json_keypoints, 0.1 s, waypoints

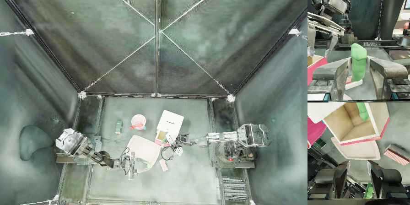R 12 -54 138, -2 61 -79, -69 -58 -43, 35. L -110 38 174, 0 -100 -2, -100 0 0, 25. Camera -221 -1 1237, 44 1 -90, 3 -100 0
{"right": {"points": [14.5, -127.4, 233.0, 31.6, -38.2, 149.9, -6.7, -70.1, 126.1]}, "left": {"points": [-111.0, 158.2, 176.7, -133.2, 38.1, 174.0, -87.7, 38.4, 173.9]}}

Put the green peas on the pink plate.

{"right": {"points": [-1.4, -137.3, 222.8, 15.9, -37.3, 153.1, -26.6, -62.0, 128.8]}, "left": {"points": [-110.4, 158.1, 176.6, -126.4, 38.1, 173.8, -93.7, 38.2, 173.7]}}
